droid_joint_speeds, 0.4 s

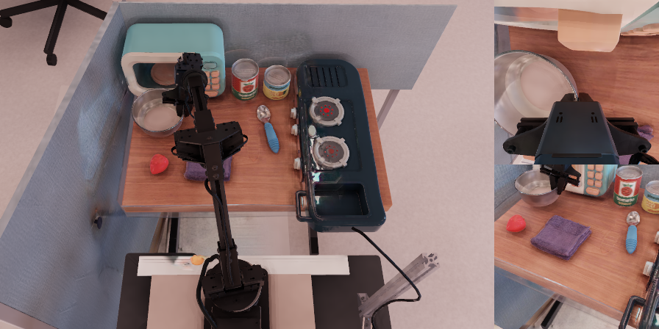R joints 12 34 -14 13 68 2, 403 118 64, 0 20 -98, 8 -98 -19, 5. Camera -199 -7 891, 49 -2 -87, -1 -100 2

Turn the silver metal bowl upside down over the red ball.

[0.03, -0.37, 0.57, 0.03, -0.75, -0.46, 1.00]
